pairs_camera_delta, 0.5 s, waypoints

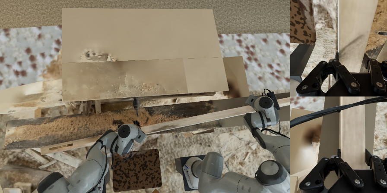R 812 82 1368, 38 14 91, 20 95 -23, 53. L -31 244 1318, 23 16 96, -19 -96 21, 53. Camera 1489, 1 -24 -97

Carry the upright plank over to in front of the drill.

R: position x=+1 y=+0 z=-3 rotation rx=+0.1 ry=+0.2 rz=-0.1 grip=-40 | L: position x=+1 y=+1 z=-3 rotation rx=+0.2 ry=+0.1 rz=+0.0 grip=-40
